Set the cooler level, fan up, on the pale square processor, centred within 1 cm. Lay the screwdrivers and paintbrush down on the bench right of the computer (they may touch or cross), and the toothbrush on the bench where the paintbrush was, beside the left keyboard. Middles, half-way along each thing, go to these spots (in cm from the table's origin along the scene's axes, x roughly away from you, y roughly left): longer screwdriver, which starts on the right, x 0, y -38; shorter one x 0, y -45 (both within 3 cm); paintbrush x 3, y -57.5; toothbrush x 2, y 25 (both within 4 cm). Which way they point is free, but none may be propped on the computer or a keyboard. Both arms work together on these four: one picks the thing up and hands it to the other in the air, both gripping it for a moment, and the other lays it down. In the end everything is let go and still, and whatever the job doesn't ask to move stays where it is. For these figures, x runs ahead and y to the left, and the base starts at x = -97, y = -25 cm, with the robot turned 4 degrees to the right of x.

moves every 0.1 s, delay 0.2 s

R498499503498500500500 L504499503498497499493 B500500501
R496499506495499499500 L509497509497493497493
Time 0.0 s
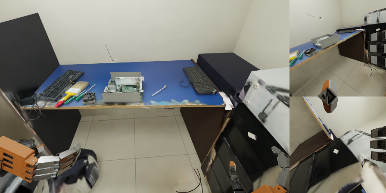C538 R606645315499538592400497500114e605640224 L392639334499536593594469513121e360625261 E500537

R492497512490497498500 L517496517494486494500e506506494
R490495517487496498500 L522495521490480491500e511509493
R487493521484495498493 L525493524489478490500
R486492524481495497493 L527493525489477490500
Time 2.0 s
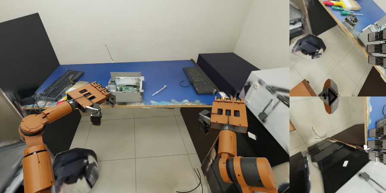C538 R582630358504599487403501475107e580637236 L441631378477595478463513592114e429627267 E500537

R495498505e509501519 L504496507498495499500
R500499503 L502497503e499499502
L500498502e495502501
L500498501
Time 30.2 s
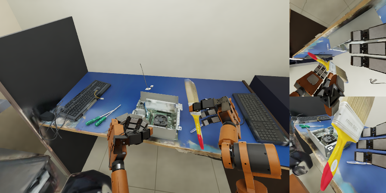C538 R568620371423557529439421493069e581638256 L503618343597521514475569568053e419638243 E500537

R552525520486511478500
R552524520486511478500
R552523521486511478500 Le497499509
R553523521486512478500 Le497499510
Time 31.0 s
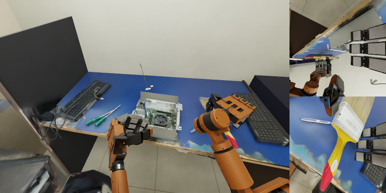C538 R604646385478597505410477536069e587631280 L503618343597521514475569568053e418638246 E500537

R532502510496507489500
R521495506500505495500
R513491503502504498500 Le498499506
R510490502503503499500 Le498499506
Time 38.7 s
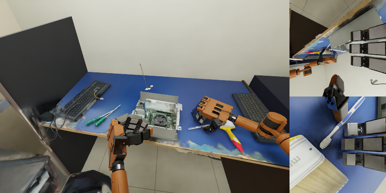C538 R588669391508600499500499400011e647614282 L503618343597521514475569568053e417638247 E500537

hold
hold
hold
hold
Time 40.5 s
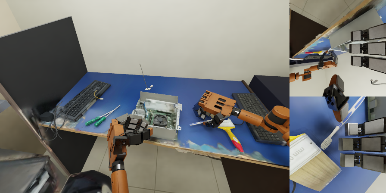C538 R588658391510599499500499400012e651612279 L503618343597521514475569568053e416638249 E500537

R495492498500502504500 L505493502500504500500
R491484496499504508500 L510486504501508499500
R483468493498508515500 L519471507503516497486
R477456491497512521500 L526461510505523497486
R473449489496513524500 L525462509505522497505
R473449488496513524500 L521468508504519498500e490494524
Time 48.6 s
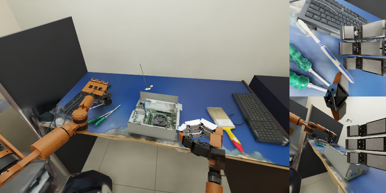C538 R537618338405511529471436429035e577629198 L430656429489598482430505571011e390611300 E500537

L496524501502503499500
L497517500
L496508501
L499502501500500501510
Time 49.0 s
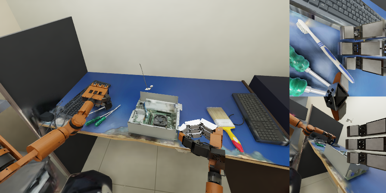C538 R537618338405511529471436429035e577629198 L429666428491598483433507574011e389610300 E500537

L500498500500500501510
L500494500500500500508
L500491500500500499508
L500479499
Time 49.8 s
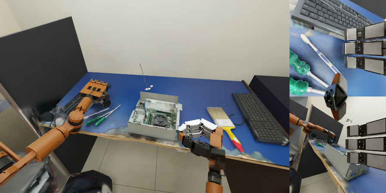C538 R537618338405511529471436429035e577629198 L427652425487598487432501574027e383616293 E500537

L472502442506498507512
L471503439506498508500
L470504439506497509500e468519445
L477502453505498507500e479515455
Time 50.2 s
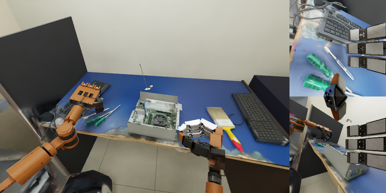C538 R537618338405511529471436429035e577629199 L418651405480598493431491572038e373624278 E500537

L484503465503499505500
L492501483502499503500
L497500495
hold
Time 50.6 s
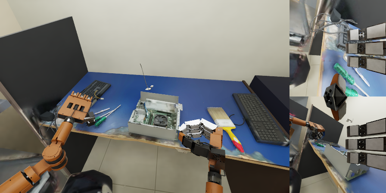C538 R537618338405511529471436429035e577629198 L411652389472596498431481570038e365628265 E500537

hold
hold
L500505505
L499511510
L498519514500498500500
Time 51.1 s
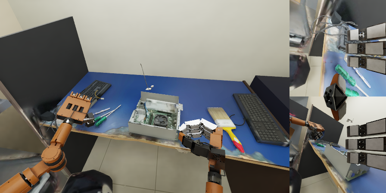C538 R537618338405511529471436429035e577629198 L411653390472596498430481569038e365628264 E500537

L498523517
L499522511
L499519504
L500513501500500500496
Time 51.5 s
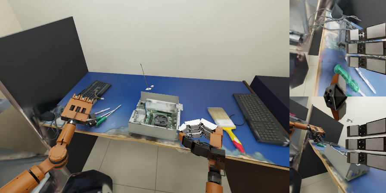C538 R537618338405511529471436429035e577629198 L410662396473596498429481568038e368629266 E500537

L499507500e505503498
L499503500500500500496e504503497
L500501500500500500493
L501501500500500500491
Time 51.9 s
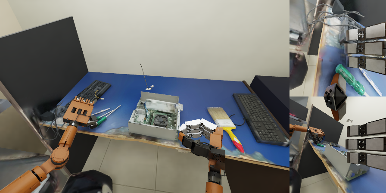C538 R537618338405511529471436429035e577629198 L410665397473596498429481568026e370630267 E500537

L500501500500500500489
L500497500
L500494500
L500484499
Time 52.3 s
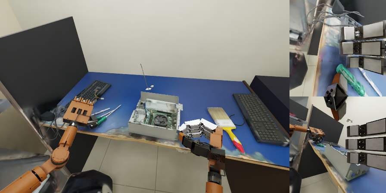C538 R537618338405511529471436429035e577629198 L410665397472596498429481568014e370630266 E500537

L500473500
L501475500
L501482500
L501492500
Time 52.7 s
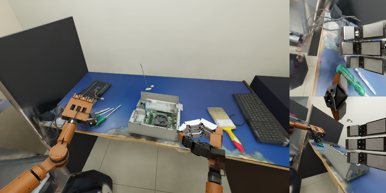C538 R537618338405511529471436429035e577629198 L410657396472596498429481568015e370630266 E500537

L500498500
hold
hold
hold
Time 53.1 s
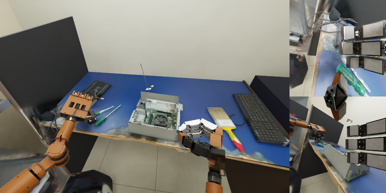C538 R537618338405512528471436429035e577630199 L411655396473596497429482568015e370630265 E500537

hold
R497493504500498499500 L506495496500500497500
R494487509499496497500 L511492491501500493500
R488473518498492494513 L524484482503501485500
R484461526498488492513 L533478475504501479500
R484458526498487493500 L540474470504502474500
R485462525498488493500 L542472468505502472500
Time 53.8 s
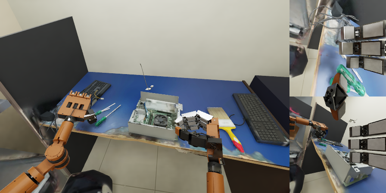C538 R532607346404522515474437427048e571630205 L422647388498600502427497569015e372633259 E500537

R490474516499493496500 L543472467505502473500e522515467
R494484508500496499500 L543471467505502473500e526514466
R498494504 L543472467505502472500
R500498502 L543472467505501473500
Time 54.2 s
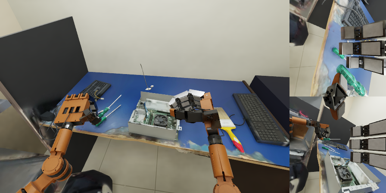C538 R528597352404527506478437426048e564630212 L438636376534594508432519571015e378637249 E500537

L546474470504501475500
L550477473504502477500
L555482478503501482500
L559486483503501485500e548502492
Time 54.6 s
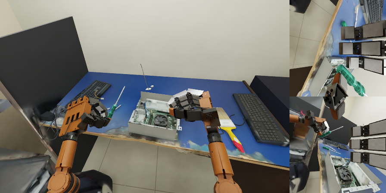C538 R528597353404528505478437426048e563630213 L458624364568573513445538575015e390640240 E500537

L563486485503501486500
L563488486502500487500
L564487486502501487500
L563486486503501487500
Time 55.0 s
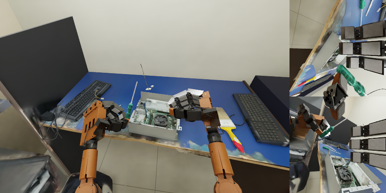C538 R528597353404528505478437426048e563630213 L487619357583554514456547577015e410640239 E500537

L559487487503500488500
L555487488503500489500
L539491492502501492500e524490517
L525494495501500495500e511494519
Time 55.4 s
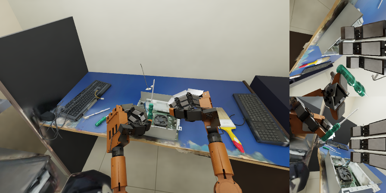C538 R528597353404528505478437426048e563630213 L508615352590540515464551578015e423637242 E500537

L511496498
L503498500
hold
hold
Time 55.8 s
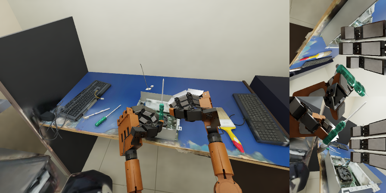C538 R528597353404528505478437426048e563630213 L515614350592536515467551579015e429635246 E500537

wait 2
R496502504
R491504509501501499500
R484505512
R479504513
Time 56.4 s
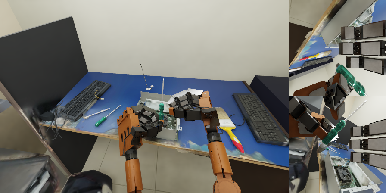C538 R527598354404528506477437426048e563630215 L515614351592536515467551579015e429635246 E500537

R481502509
R485500504
R492500501501500500487
R497500501501500499487
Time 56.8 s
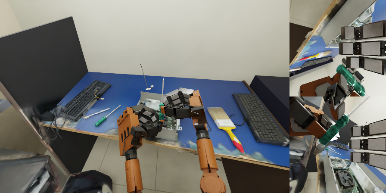C538 R519599358404528506477438425040e561630219 L515614351592536515467551579015e429635246 E500537

R500500501500500499496
R499499500500500500491
R499499500500500500490
R500500500500500500489
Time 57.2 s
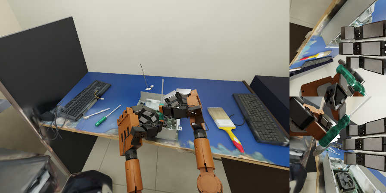C538 R518599358404529506477438425022e561631220 L515614351592536515467551579015e429635246 E500537

Re505503502
Re504503502
hold
hold
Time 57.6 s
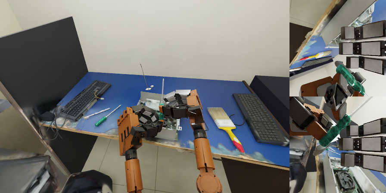C538 R518600358405529506476438425017e561631220 L515614351592536515467551579015e429635246 E500537

hold
hold
hold
hold
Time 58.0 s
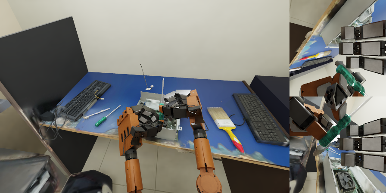C538 R518599358404529506477438425017e562631220 L515614351592536515467552579015e429635246 E500537

hold
L500499499500500500506
L500499500500500500506
L499500500500500500514e493501511
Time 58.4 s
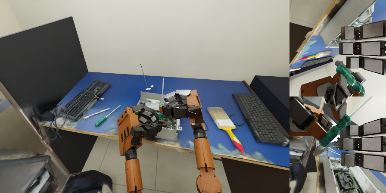C538 R518599358404529506476438425017e562631220 L515614351592536515467551579020e428635247 E500537

L499500499500500500516e491501514
R502500499 L495498499500500500517
R503499499 L492498498500500500513
R510501499499500499500 L480499497499500501500
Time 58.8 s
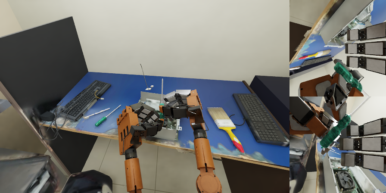C538 R518600358405529507476438425017e562631220 L514613350592536515467551579044e426635249 E500537

R515502499499500498500e505501497 L470499495499500503500e469508500
R526512503495503491500e492494495 L461509506495498509500e467508502
R533521507492506485500 L456517518492496516500
R540528510489508481500 L452524528489494521500
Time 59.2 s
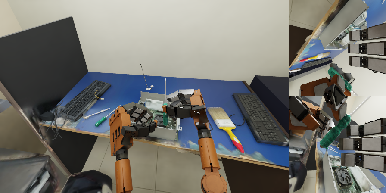C538 R525602359407537507470438427017e561630219 L503614350589543515462551577047e418637248 E500537

R543535513487509476500 L452528533487494524500
R543535513490510476500 L452528535487494524500
R524517508491506487500 L473514521493496513500
R525518508489506487500 L474515521493496514500e505496505
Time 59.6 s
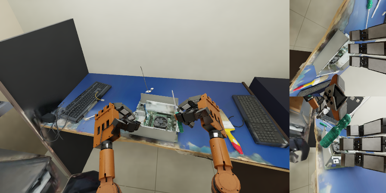C539 R541623361426567511441444442017e555630217 L480632361567573513438546564047e410641247 E500537

R535527512485508482500 L460525530488495522500e509496510
R546543515481511474500e507510533 L453528536487493524500
R551551517480511470500e511512537 L454527536487493524500
R549546516482511472500e513511537 L455526536487494525500
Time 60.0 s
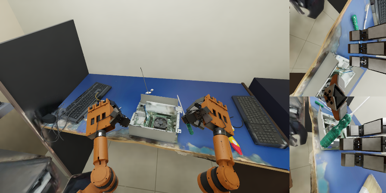C539 R559629368445583507424453455017e563628226 L469639374542590507421533551047e418637253 E500537

R545536515486510474500 L454527537487494525500
R544534515487510474500 L454527537488493524500
R543534515488510475500 L458523534489494522500
R543533514488509475500e523507536 L462520531490495521500
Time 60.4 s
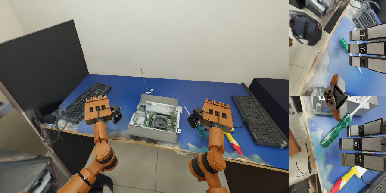C539 R577648374482598491405480476017e568632240 L449652389507599490408510538047e421632265 E500537

R533523510491506482500e522506529 L476511520494496513500
R522514507494505488500 L488503510497498506500
R510506504497503494500 L496500504
R503501502
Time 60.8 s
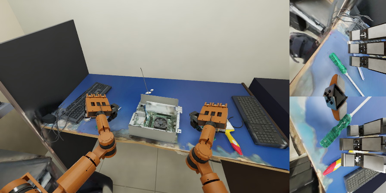C539 R592659379507597479401505487017e574634251 L437658397488597479406495533047e423627275 E500537

hold
hold
hold
hold
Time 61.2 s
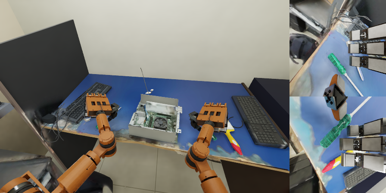C539 R592660379509597477401506488017e575634253 L437658397487597479406495533047e423627276 E500537

hold
hold
R500506499501500500500 L499505504
R500513499502501500500 L498510509
R501521499502502499500 L497517511500501501500
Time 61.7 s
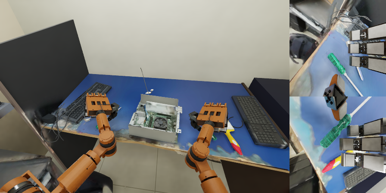C539 R592660380508597479401506488017e576635253 L437659398488597479406495532047e423626277 E500537

R502526499502503499500 L496521512
R502521499 L497520507
R502515499 L499517503
R501506500500500499508e509502504 L500510501501501500491
